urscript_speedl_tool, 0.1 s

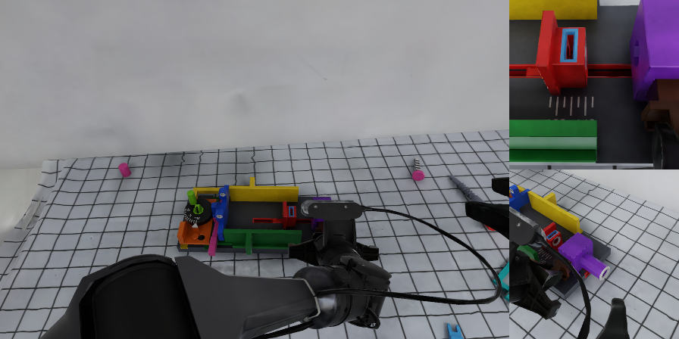R 302 340 262, -51 52 69, 81 0 59, 59. L 114 523 312, 2 70 71, 100 1 -5, 12. Camera 577, -3 72 69, 100 4 0

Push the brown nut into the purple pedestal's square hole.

speedl(in_tool([0.000, 0.000, 0.000, 0.00, 0.00, 0.00]), a=5) # right
rq_move(103) # right
speedl(in_tool([0.013, -0.001, 0.014, 0.00, 0.00, 0.00]), a=5) # left
rq_move(255) # left
